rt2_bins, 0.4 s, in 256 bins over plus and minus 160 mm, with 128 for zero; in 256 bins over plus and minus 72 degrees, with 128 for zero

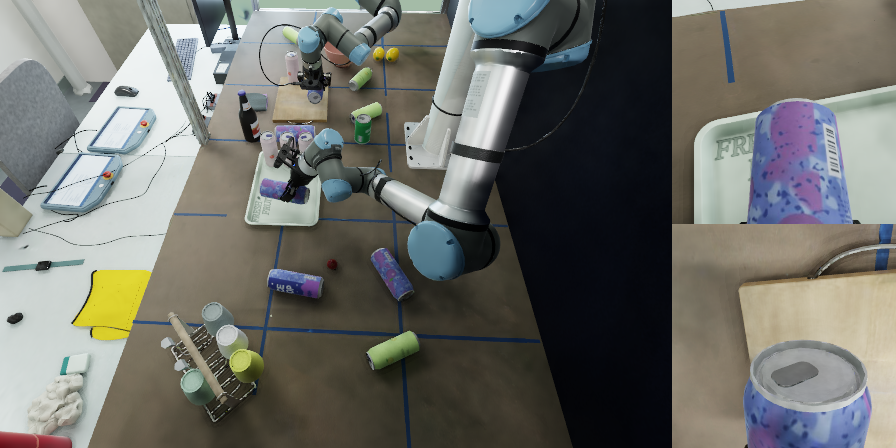R 513 -230 108, -2 -41 -91, 100 -4 0, 66. L 582 350 95, 52 -12 -85, -22 -97 0, 66. Camera 379 1110 1009, 2 -57 -82, -100 -3 -1

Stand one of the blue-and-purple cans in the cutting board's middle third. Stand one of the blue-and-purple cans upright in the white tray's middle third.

0 150 117 139 147 127 107 180 111 103 155 135 157 146 181
